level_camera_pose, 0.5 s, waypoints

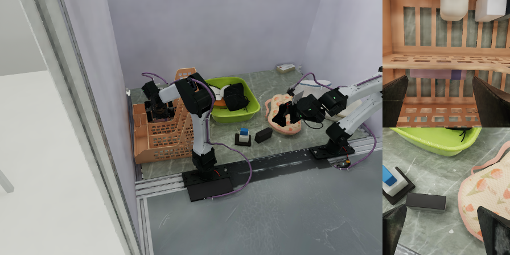R 398 763 917, -55 38 75, 80 -1 59, 89. L -156 868 1017, -8 78 62, 98 -6 20, 82. Camera 923, 0 67 74, 100 1 0
R599691479445538575580499559089 L461717504492578562598494520082

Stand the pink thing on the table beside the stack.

R599691479445538575580498560090 L461721506491577564598496519083
